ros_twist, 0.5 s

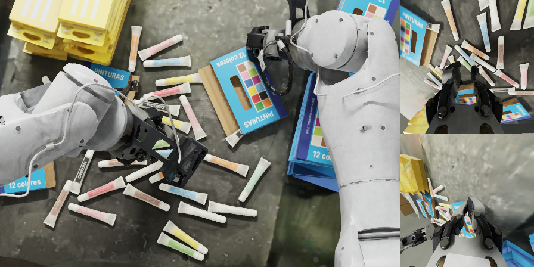R 562 -36 28, 20 54 -81, 15 -84 -52, 0. L 367 91 53, 0 -39 -92, -88 43 -18, 20. Camera 234 4 1051, 16 2 -99, 13 -99 0

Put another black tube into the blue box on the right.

right_twist: {linear: {x: 0.000, y: 0.000, z: -0.002}, angular: {x: -0.01, y: 0.01, z: 0.00}}
right_gripper: {position: 0.000}
left_twist: {linear: {x: -0.021, y: 0.087, z: 0.004}, angular: {x: -0.01, y: 0.01, z: -0.95}}
left_gripper: {position: 0.021}
